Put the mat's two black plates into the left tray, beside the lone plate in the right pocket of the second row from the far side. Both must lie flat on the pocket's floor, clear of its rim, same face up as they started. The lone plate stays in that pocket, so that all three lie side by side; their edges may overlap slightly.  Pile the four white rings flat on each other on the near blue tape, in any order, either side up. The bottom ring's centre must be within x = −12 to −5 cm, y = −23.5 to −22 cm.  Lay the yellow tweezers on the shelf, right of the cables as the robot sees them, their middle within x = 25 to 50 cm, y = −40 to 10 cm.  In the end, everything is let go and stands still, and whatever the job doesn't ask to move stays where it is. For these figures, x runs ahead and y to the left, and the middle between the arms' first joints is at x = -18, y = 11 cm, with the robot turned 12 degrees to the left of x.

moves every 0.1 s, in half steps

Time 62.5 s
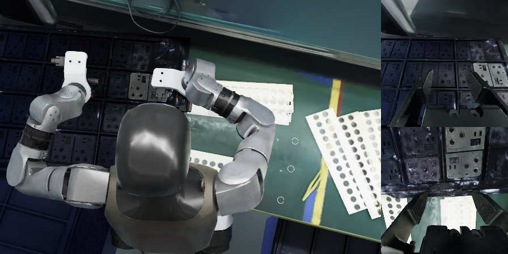C573 R492780351464593503516503599081e536736322 L436765367505570572600500493057e413739297

R544502436510506537500
R526514457510502525500
R509516482508498513500
R507518493505500507500
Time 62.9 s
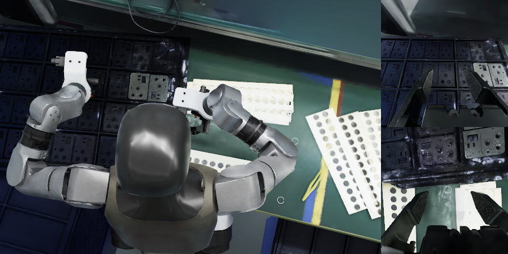C573 R498784342453588507518502598081e547744308 L436765367505570572600500493057e413739297

R500506500505498505500
hold
hold
hold
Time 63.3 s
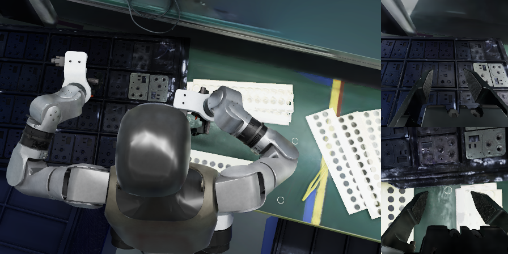C573 R497784342452587508516501599081e547744307 L436765367505570572600500493057e413739297

hold
hold
hold
hold
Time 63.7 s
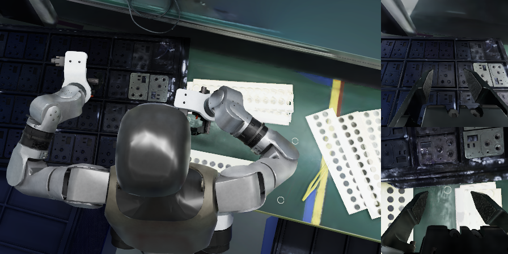C573 R498784343452587508517500599081e547744307 L436765367505570572600500493057e413739297

hold
R498504498500500500460
R496506499500500500460
R496508499500500500460
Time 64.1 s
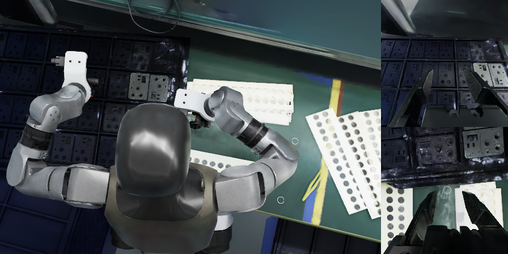C573 R498785343452587509518500598042e547744307 L436765367505570572600500493057e413739297

R493510497498500500476
R493512495498500500489
R493512497
R495516497
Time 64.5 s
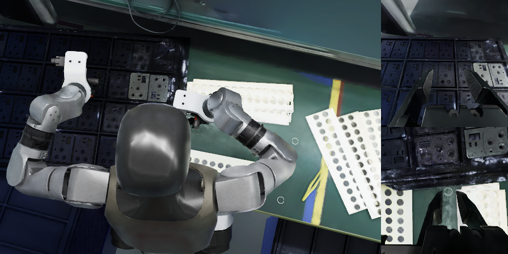C573 R497786342451587508518501598025e547745306 L436765367505570572600500493057e413739297

R496520499
R498516498
R498508498
hold
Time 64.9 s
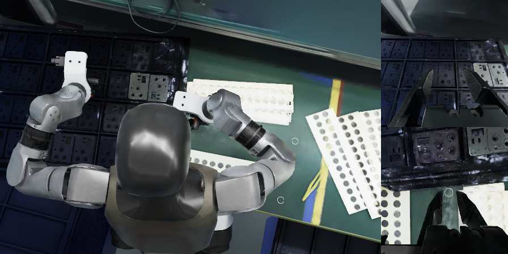C573 R497788342451587508518501598025e546746306 L436765367505570572600500493057e413739297

hold
hold
hold
hold
hold
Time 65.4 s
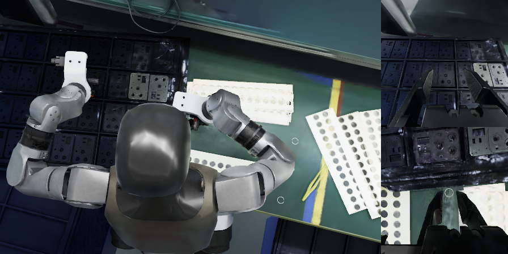C573 R496788342451587508518501598025e546746306 L436765367505570572600500493057e413739297

hold
R500500500500500500485
R500500500500500500485
R500500502500500500492
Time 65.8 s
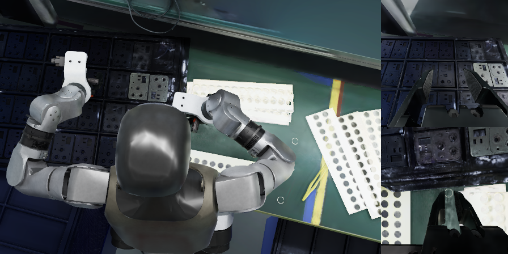C573 R496788342451587508517501598016e546746306 L436765367505570572600500493057e413739297

R502500502500500500494
R502500502500500500494
R502500502500500500494
R502482502500500500504
R504464499
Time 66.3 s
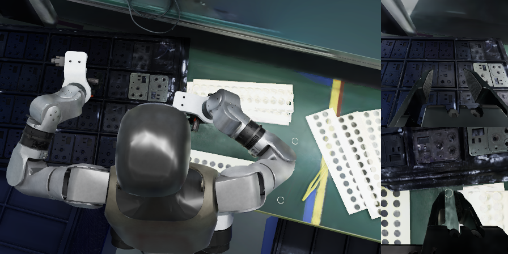C573 R497787342452587508518500598016e547745306 L436765367505570572600500493057e413739297

R519434491500506502500
R532414483500510502500
R567434465503532506500
R595464450504550510500
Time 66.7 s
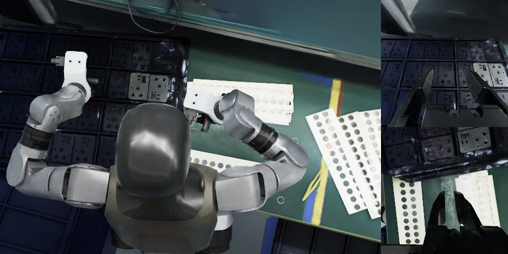C573 R506778337453587514531502595016e552742300 L436765367505570572600500493057e413739297

R617480445508560511500
R621474458516560510500
R623472460517560507500
R625472460519562507500
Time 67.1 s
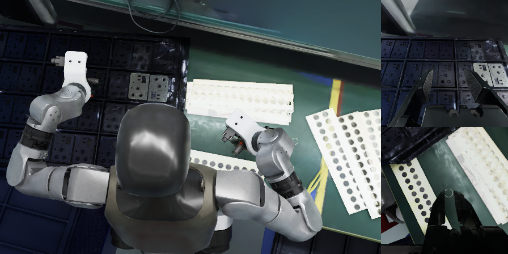C573 R528777325458584533566504575016e555742270 L436765367505570572600500493057e413739297

R623474448517562503500
R624480438512562500500
R617486422503558495500
R611492409497556494500
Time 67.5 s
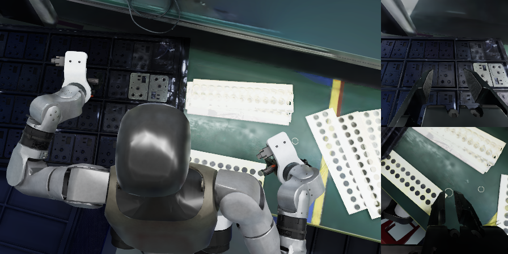C573 R549775312474582551590502543016e544738249 L436765367505570572600500493057e413739297

R601494397493554495500
R595498387491554495500e447460450
R587500389489558496500e455464461
R580500394487562496500
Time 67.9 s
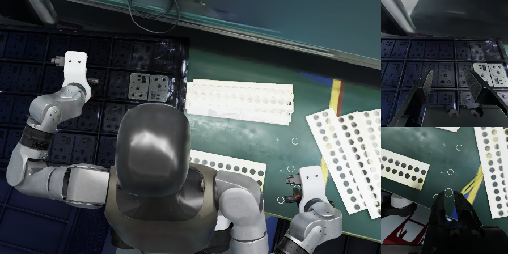C573 R565776293494585552600501510016e535733241 L436765367505570572600500493057e413739297

R562528417491542497500
R544556434494520499500
R526558457496504499500
R511546470
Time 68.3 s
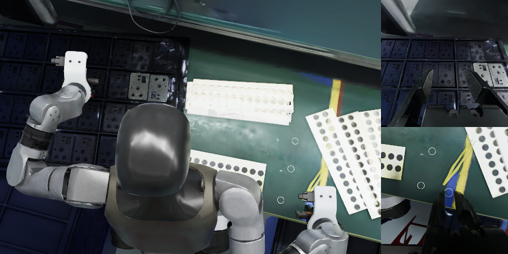C573 R572784285501586551600501496016e532734241 L436765367505570572600500493057e413739297

R503522479
R501508484
R500502486
R500500486
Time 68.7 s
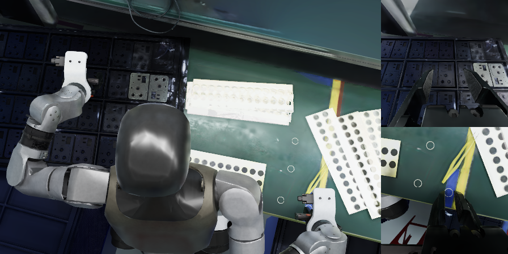C573 R572786284501586551600501497016e532735242 L436765367505570572600500493057e413739297

R500500486
R500498486
R500498490
R501498494
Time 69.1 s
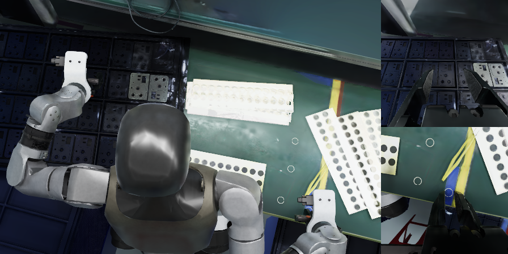C573 R572786283501587550600501496016e532735241 L436765367505570572600500493057e413739297

hold
hold
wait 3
R502506500
R502510500
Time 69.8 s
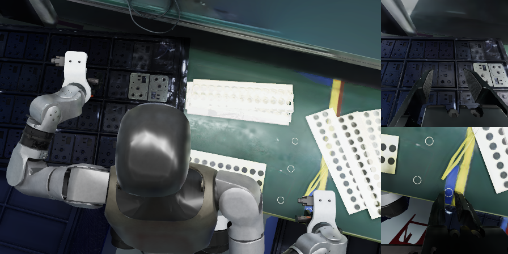C573 R573786283501587549600501496016e532735241 L436765367505570572600500493057e413739297

R502514500
R500516500
R500512502
R498508502
